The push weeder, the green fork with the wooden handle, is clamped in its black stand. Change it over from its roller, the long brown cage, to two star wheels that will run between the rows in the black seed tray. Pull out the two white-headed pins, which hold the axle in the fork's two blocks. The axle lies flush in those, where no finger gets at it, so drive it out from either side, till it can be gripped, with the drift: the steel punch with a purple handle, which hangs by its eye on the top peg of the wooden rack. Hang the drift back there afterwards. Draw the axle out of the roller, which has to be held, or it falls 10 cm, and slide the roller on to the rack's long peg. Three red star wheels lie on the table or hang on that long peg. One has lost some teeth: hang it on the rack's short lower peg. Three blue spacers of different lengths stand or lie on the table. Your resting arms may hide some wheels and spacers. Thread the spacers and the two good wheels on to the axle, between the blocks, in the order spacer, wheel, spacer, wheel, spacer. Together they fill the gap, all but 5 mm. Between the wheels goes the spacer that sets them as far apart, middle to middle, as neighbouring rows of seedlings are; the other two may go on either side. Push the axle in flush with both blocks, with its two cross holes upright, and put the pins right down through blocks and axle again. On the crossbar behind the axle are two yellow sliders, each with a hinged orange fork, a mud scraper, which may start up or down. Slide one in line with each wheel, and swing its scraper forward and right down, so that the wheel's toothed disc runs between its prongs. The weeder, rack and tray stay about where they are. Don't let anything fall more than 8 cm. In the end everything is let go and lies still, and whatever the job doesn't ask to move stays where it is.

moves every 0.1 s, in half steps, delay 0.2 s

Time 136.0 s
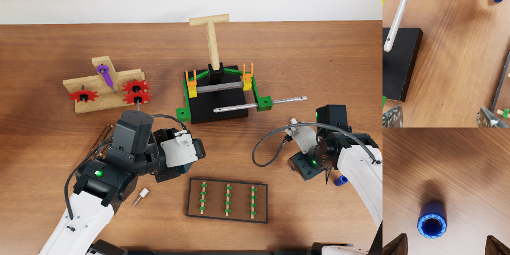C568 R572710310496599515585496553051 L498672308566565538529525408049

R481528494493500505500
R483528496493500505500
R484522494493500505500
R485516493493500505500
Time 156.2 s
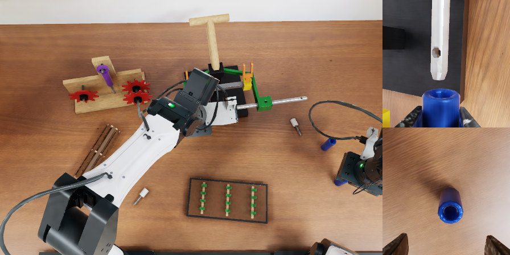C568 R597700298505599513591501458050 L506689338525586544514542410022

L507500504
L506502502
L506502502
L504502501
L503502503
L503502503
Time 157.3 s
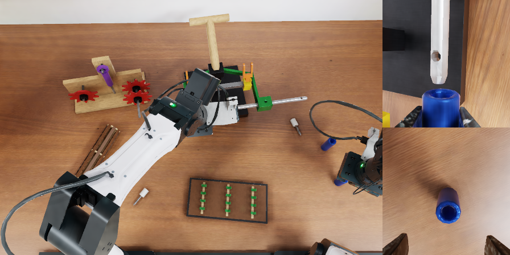C568 R598700297505599513590501457050 L506689338524586544513543410022

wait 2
L503502500
L507500501
L510500501
L510500501
L513500501
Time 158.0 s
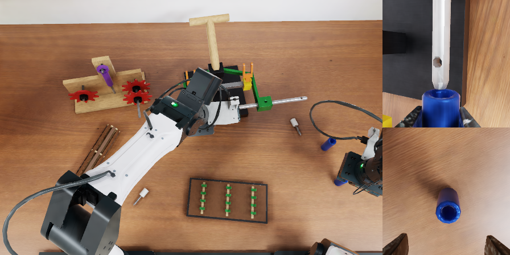C568 R598700297505599513590501457050 L507689339524586545512543411022

L516502500
L521500503
L524502503
L533500505
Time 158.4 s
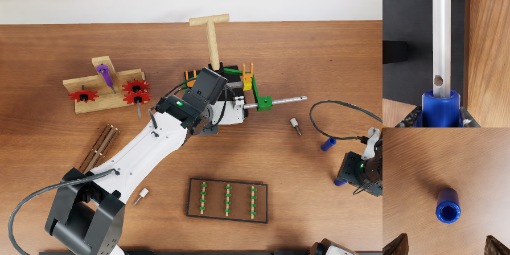C568 R598700297505599513590501457050 L510688339525586545510544411022

L541502504496494499490
L547502504497494497490
L549502505497494497490
L546502505497492497490
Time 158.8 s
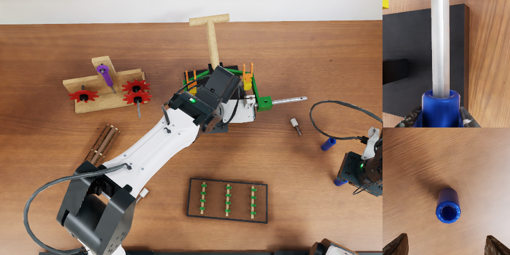C568 R598700297505599513590501457050 L517688340525586545509544411022

L549500508497492497490
L530500505497492497490
L527500502497492497490
L524500503497492497490
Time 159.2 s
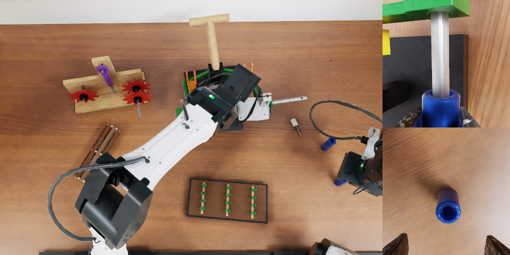C568 R598700297505599513590501457050 L527689342525586544509544410022

L529500504498494499490
L520502501498494499490
L514500502498494499490
L513500501497494497490
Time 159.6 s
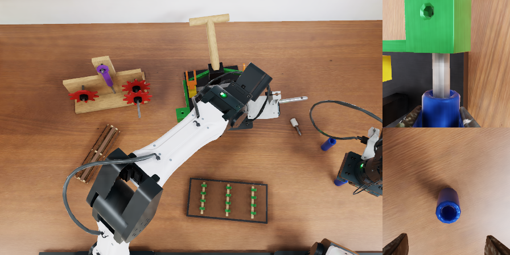C568 R598700297505599513590501457050 L531689342525586544510543410022

L514500502497494497490
L516500500
L517500502
L517500502
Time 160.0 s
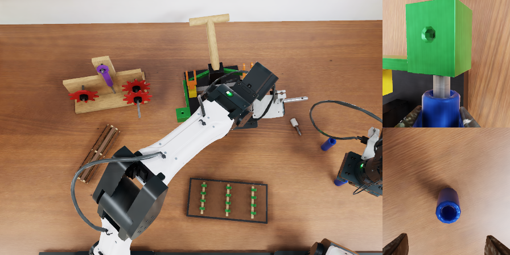C568 R598700297505599513590501457050 L533689343525586544510543410022

L511500499
L504500498
hold
hold
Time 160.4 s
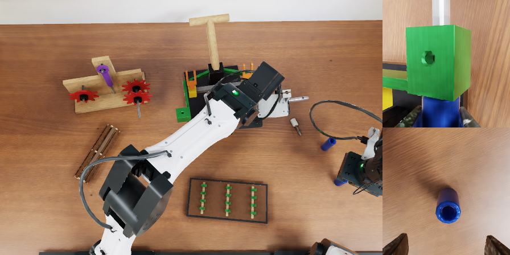C568 R598700297505599513590501457050 L536689343525586544510543410022

L498500499498496499518
L498500499498496499518
L498500499498498499512
hold
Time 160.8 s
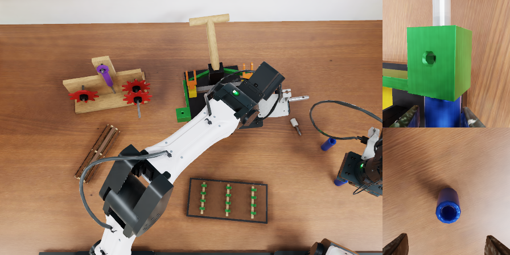C568 R598700297505599513590501457050 L536688343525586544512543410038

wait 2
L498496496
L498490493
L501472487
L504454480
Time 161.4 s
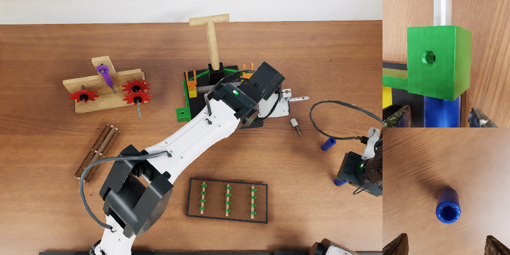C568 R598700297505599513590501457050 L536689343524587544512542410038

L497438476
L488426474
L460422476501498496500
L439416479501496496500
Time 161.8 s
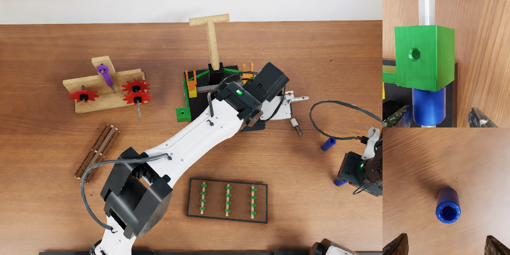C568 R598700297505599513590501457050 L535687339522589541510539409038

L439424484502496494500
L425440488498496496500
L414460483493498499500
L411476478490500502500
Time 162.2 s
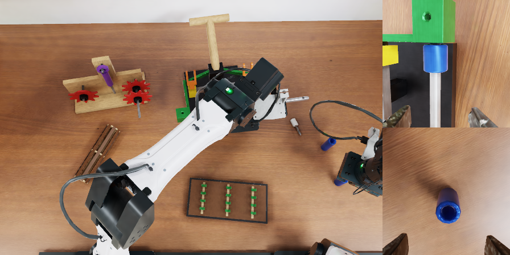C568 R598700297505599513590501457050 L529677336521589541512539409038

L412480473489504501493
L411478468489504501493
L416478469489506501487
L416476469489506501490
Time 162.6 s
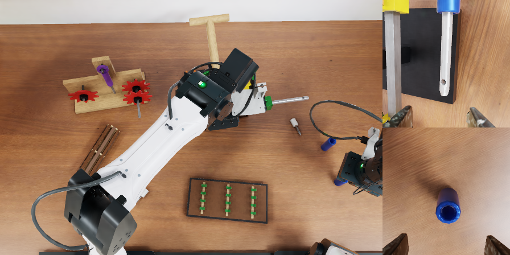C568 R598700297505599513590501457050 L515673334518591537515535408034

L414478468489506501495
L413480466489506501500
L439486473491506498500
L438492480491508498500
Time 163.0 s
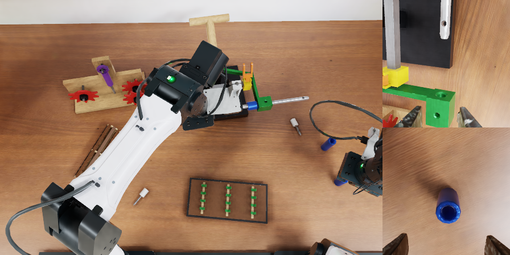C568 R598700297505599513590501457050 L499668331514594531516529406023

L428500485487506499500
L430502486489506501500
L436506503489506501500
L440514517487508499500
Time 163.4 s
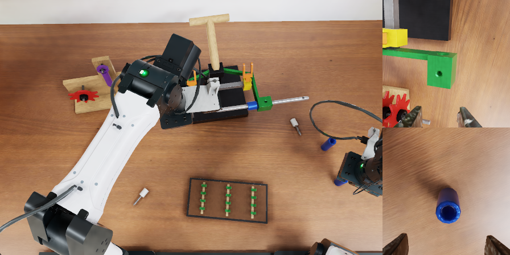C568 R598700297505599513590501457050 L490667331513595527517525405023

L438518531487506499500
L442530545487506499500
L446536546486508501500
L451534545487508499500
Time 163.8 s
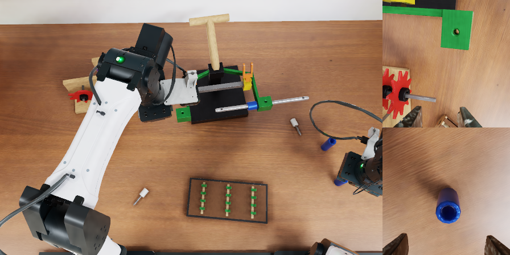C568 R598700297506599513590501457050 L479669335510597522518520404023

L450532549487508499500
L448532550487506499500
L450532549489506498500
L451532545489506498500
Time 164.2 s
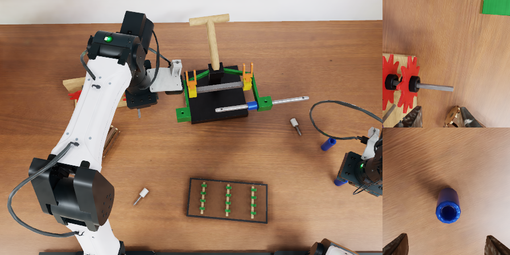C568 R598700297506599513590501457050 L470675343507599514518513402023

L455528540489506498500
L460524537491506498500
L472520526493506496500
L477522517494504498500
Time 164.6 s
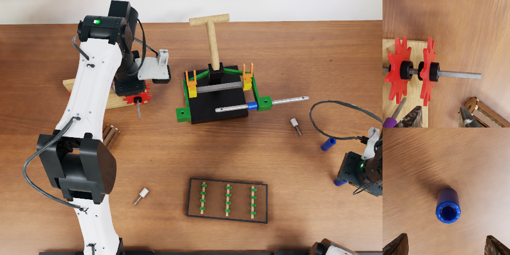C568 R598700297506599513590501457050 L461680352505600508518507402023

L483522514495504496500
L485522508495504496500
L487524502495504496500
L493524499495504496500
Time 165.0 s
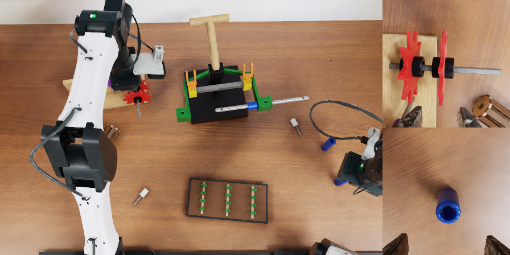C568 R598700297506599513590501457050 L458682355504600506518505402023

L496526499
L495532496495502496500
L495532490493502496500
L495532485493502496500
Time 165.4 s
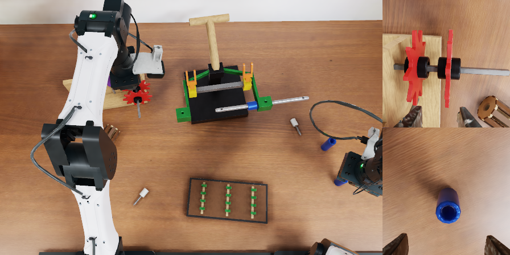C568 R598700297506599513590501457050 L458683357504600508517507402023

L495530488493502496500
L496526486493502496500
L495516488495502496500
L495516488494502498500
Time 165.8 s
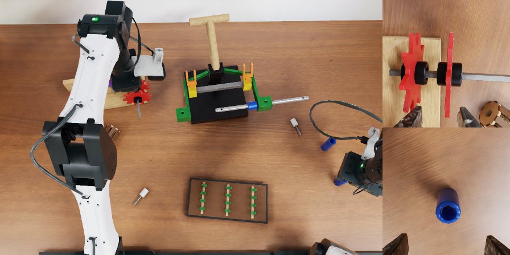C568 R598700297506599513590501457050 L458687357504600507517506402023

L495512488494502498500
L495510488495502496500
L495510488495502496500
L495510488495502496500
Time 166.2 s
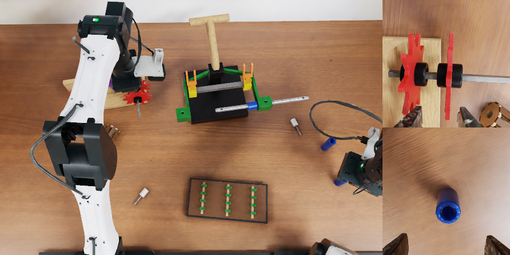C568 R598700297506599513590501457050 L458687357504600507517506402023

L495510488495502496500
L495510488495502496500
L495506490
L498500496
L503494497
L504494498
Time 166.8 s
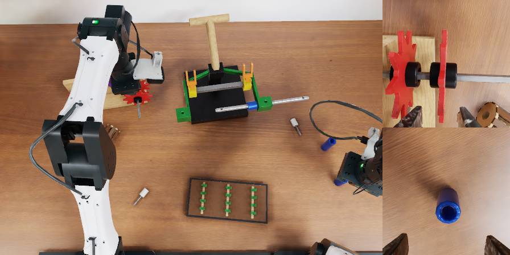C568 R598700297506599513590501457050 L457689355505600504517503401023

L503494497
L503494497
L503492497
L503490500
L503490500
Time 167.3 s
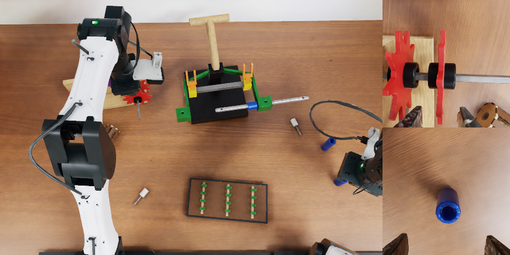C568 R598700297506599513590501457050 L457690355505600504517503401023

L503490500
L503490500
L503490500
L503490500
L501490498
L501490498
L500490500
L500490500
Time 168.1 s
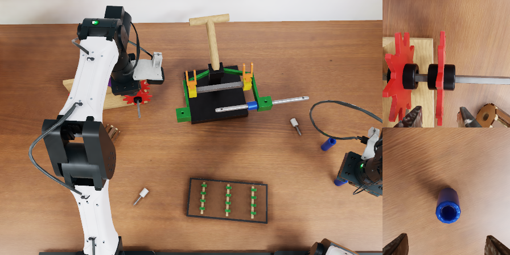C568 R598700297506599513590501457050 L457690355506600504516503401023

L500490500
L500490500
L500490500
L500490500
L500490500
L500490500
L500492500
L500492500
L500494500
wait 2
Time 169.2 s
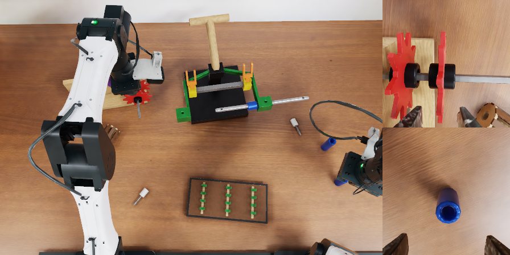C568 R598700297506599513590501457050 L458689355506600504516503401023

hold
L500504500
L499508502
L499520502
L500528500
L500528497
L500526494
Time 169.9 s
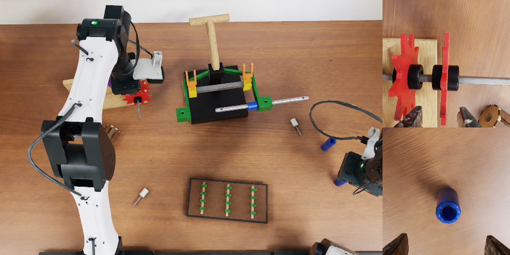C568 R598700297506599513590501457050 L458690356506600506516505401023

L500524497
L501524496
L500522497
L500524497
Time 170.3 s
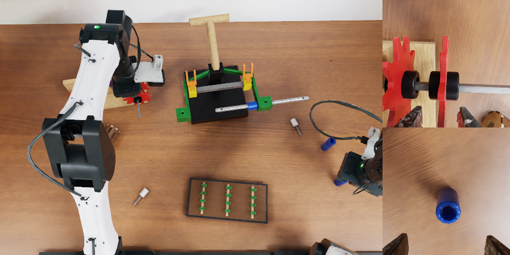C568 R598700297506599513590501457050 L458693356506600505516504401023

L501524498
L501518496
L501512496
L501510496
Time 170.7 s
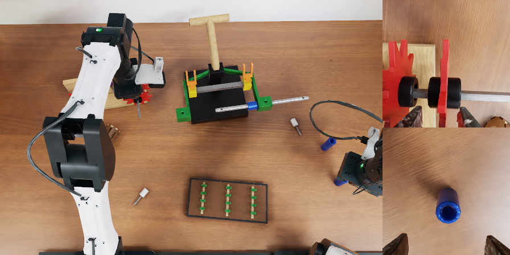C568 R598700297506599513590501457050 L458696356506600505516504401023

L500508497
L500508497
L500508497
L500508497
L500508497
L501506498
L501504498
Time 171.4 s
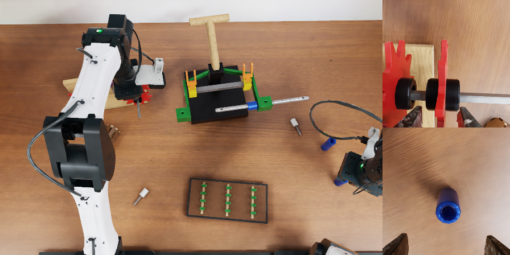C568 R598700297506599513590501457050 L458697356506600505516504401023

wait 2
L500502500498500499493
L500502500498500499493
L500502500498500499488
L500502500498500499490
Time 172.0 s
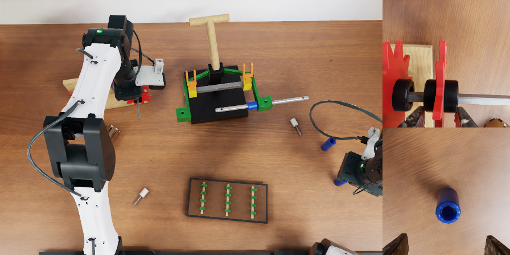C568 R598700297506599513590501457050 L458697356506600505516504401018

L500502500498500499493
L500502500500500500495
hold
hold
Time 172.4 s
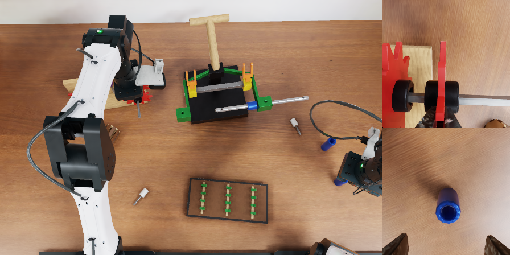C568 R598700297506599513590501457050 L458697356507600505516503401004

hold
L500500500
hold
L501496498
L501494496
L502494489
L506494481
L508494473
L509494468
L509496463499500502497
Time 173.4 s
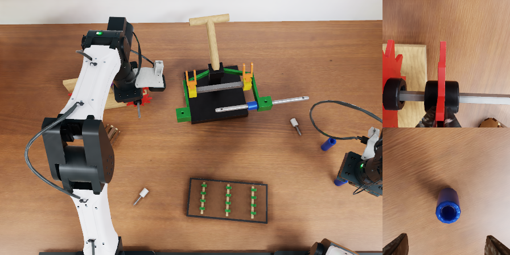C568 R598700297506599513590501457050 L458697354507600504516503401004

L510498461
L510498461497500500497
L510498461
L511498460
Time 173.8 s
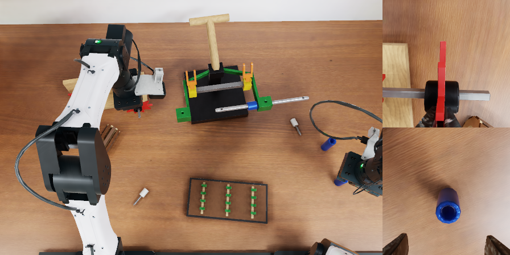C568 R598700297506599513590501457050 L458696348508600504516503401004

L513498455497498503497
L514498451
L515498449
L522486442503490500497
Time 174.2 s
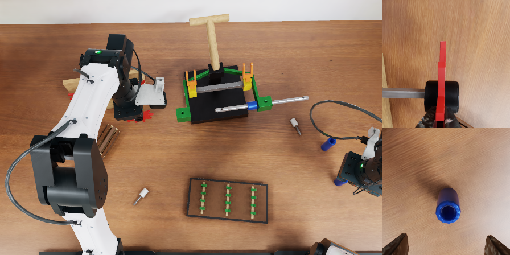C568 R598700297506599513590501457050 L460696340509600502515501401004

L528474434504480498497
L530470441505476497497
L540458439508464494497
L545452433508454491497
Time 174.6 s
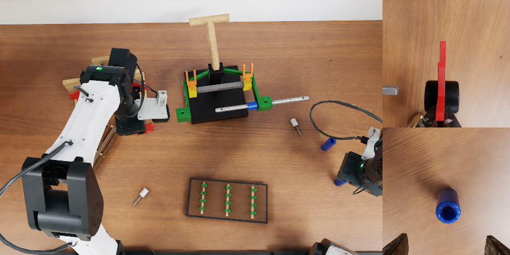C568 R598700297506599513590501457050 L462694330509600504519502402004

L552442428507446485497
L555438428509442484497
L564442439504440483497
L573446450503438481497
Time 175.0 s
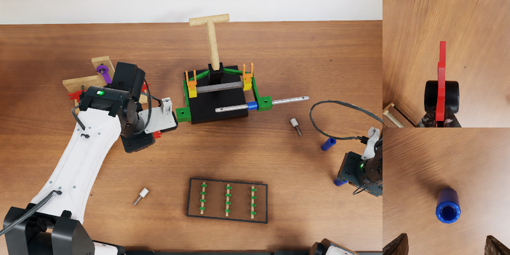C568 R598700297506599513590501457050 L469684319512598514537509407004

L578454475500440484497
L575458493501442487497
L572454512505446488497
L572452523508448491497
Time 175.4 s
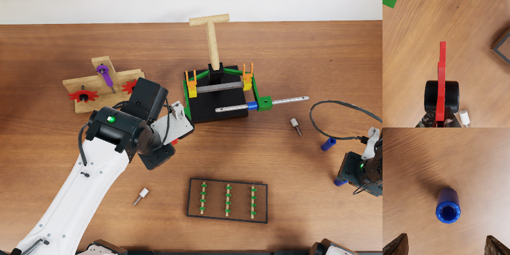C568 R598700297506599513590501457050 L483675309518596521560506420004

L573458526507450492497
L574462530505450494497
L547474525503460497497
L545476534505454497497
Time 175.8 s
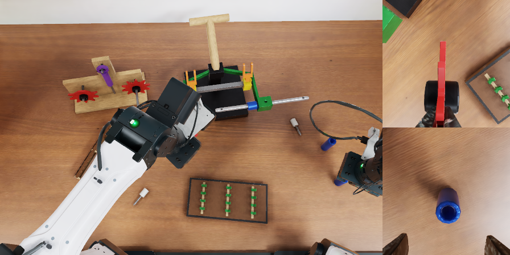C568 R598700297506599513590501457050 L496667311521594528574503433004

L550476541508448497497
L546484554510440495497
L525496559511434496497
L509504566511432496497
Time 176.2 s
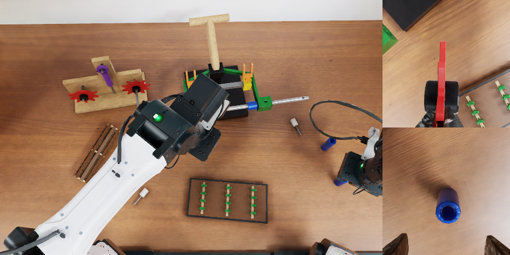C568 R598700297506599513590501457050 L503664313519593532584501446004

L506504569513434498497
L506504569513434498497
L506506572513434498497
L506514569515436498497
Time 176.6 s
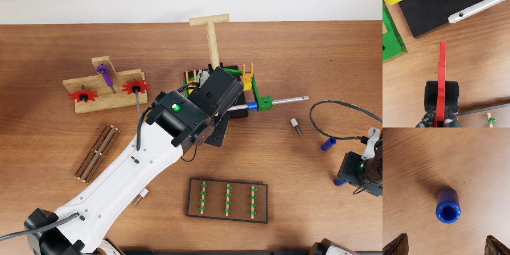C568 R598700297506599513590501457050 L505665321509592539597500477004

L503522566515438498497
L501546554513452501497
L503560542511464502497
L496564526506476505497
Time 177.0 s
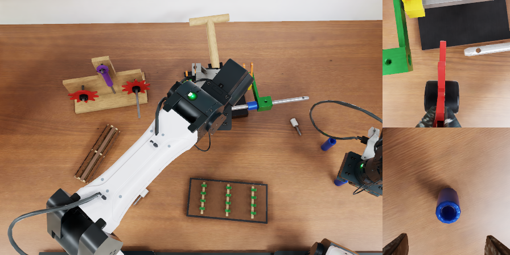C568 R598700297506599513590501457050 L506668328502590544600497501004

L489574512501482511497
L491570511501488511497
L492564509501490511497
L492558509501492511497
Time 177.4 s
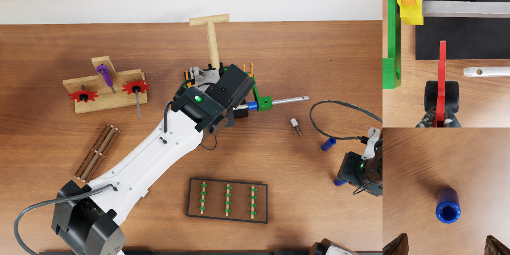C568 R598700297506599513590501457050 L507675332501588547599494511004

L493546508501494511497
L494540510501494511497
L497536513501494511497
L500532518501494511497
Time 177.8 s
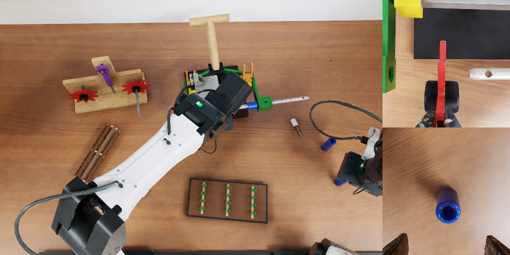C568 R598700297506599513590501457050 L507680332500588547599493512004

L501530520499494513497
L503522521501494511497
L506512524502494510497
L507502525505494507497
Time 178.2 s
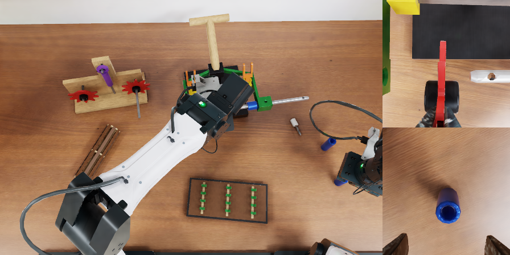C568 R598700297506599513590501457050 L508684332499589545599496512004

L507498525506494505497
L504500520505496507497
L504502520505496507497
L503504518505496507497
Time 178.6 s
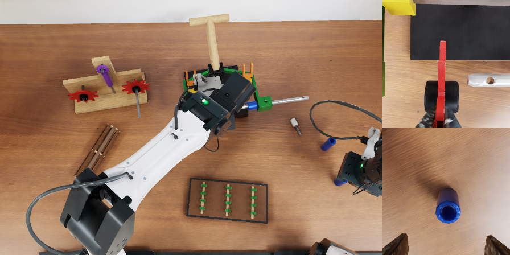C568 R598700297506599513590501457050 L508684333499589545599496512004

L504504517505496507497
L504504517505496507497
L503504518505494507497
L504504517505496507497
L504504517505496507497
L504504517505496507497
L503504518505496507497
L504504517505496507497
L501504514505496507497
L499500513505496507497
